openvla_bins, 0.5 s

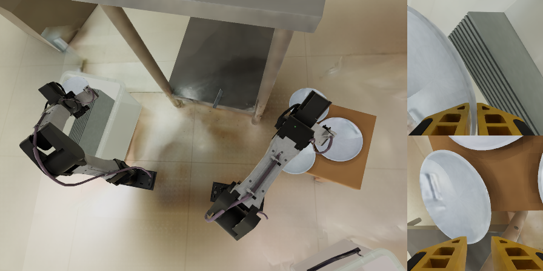R 323 -59 729, 44 -21 87, -44 80 42, 19. L -559 -148 989, -22 -24 94, 56 76 33, 3. Camera 1126, -14 -23 -96

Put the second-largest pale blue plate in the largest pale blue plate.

89 129 132 118 120 96 69 165 133 105 131 132 158 0
